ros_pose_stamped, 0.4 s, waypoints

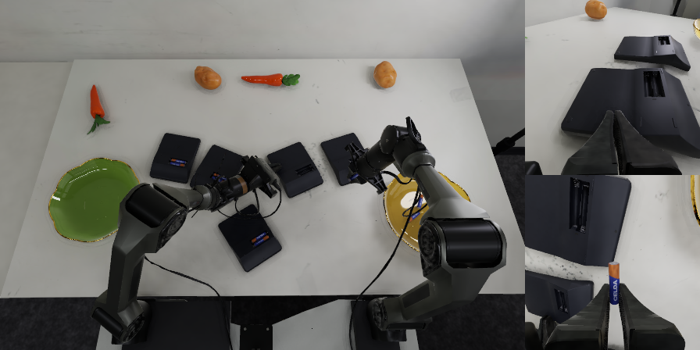R 339 -258 84, 5 16 -98, -84 -52 -13, 9. L 396 -54 27, 54 -75 -37, -81 -58 1, 0. Camera 5 -5 857, 41 -1 -91, -1 -100 0
right_pose: {position: {x: 0.3386, y: -0.2583, z: 0.0839}, orientation: {x: -0.873, y: 0.480, z: 0.016, w: 0.085}}
right_gripper: {position: 0.0091}
left_pose: {position: {x: 0.3956, y: -0.0536, z: 0.0274}, orientation: {x: 0.739, y: -0.375, z: 0.496, w: 0.259}}
left_gripper: {position: 0.0000}

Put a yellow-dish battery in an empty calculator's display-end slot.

right_pose: {position: {x: 0.3733, y: -0.1347, z: 0.0871}, orientation: {x: -0.816, y: 0.559, z: 0.089, w: 0.117}}
right_gripper: {position: 0.0000}
left_pose: {position: {x: 0.3919, y: -0.0489, z: 0.0116}, orientation: {x: 0.751, y: -0.380, z: 0.478, w: 0.251}}
